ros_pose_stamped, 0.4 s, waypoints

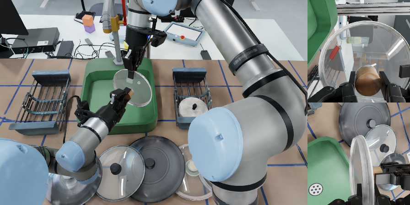R 523 46 353, -34 15 -93, -84 40 37, 16. L 477 66 294, 88 -44 -16, 14 -6 99, 37. Camera -11 -5 869, 62 -4 -79, -2 -100 3
right_pose: {position: {x: 0.5227, y: 0.0462, z: 0.3527}, orientation: {x: 0.526, y: -0.829, z: -0.156, w: 0.104}}
right_gripper: {position: 0.0164}
left_pose: {position: {x: 0.4768, y: 0.0665, z: 0.2942}, orientation: {x: 0.646, y: 0.401, z: 0.338, w: 0.555}}
left_gripper: {position: 0.0366}

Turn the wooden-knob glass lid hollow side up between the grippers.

right_pose: {position: {x: 0.5220, y: 0.0470, z: 0.3536}, orientation: {x: 0.530, y: -0.827, z: -0.156, w: 0.101}}
right_gripper: {position: 0.0000}
left_pose: {position: {x: 0.4769, y: 0.0660, z: 0.2946}, orientation: {x: 0.647, y: 0.401, z: 0.338, w: 0.554}}
left_gripper: {position: 0.0647}
